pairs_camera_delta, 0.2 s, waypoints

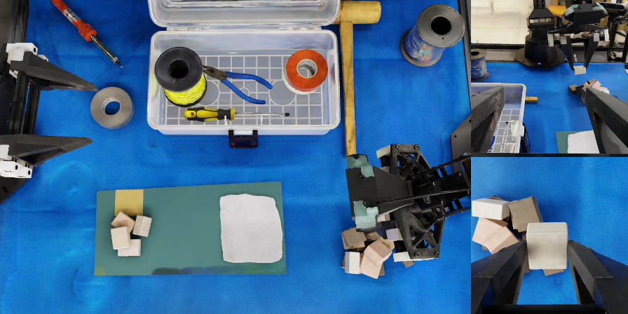R 206 83 663, -28 30 91, -6 -95 29, 29. L -177 -51 521, 100 3 -3, -4 97 -23, 56. Camera 785, -1 -20 -98

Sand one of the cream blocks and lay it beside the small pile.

R: position x=-31 y=+0 z=-11 rotation rx=-5.0 ry=-8.9 rz=+7.0 grip=-29 | L: position x=+5 y=+6 z=+4 rotation rx=+2.6 ry=+0.1 rz=+0.0 grip=-1
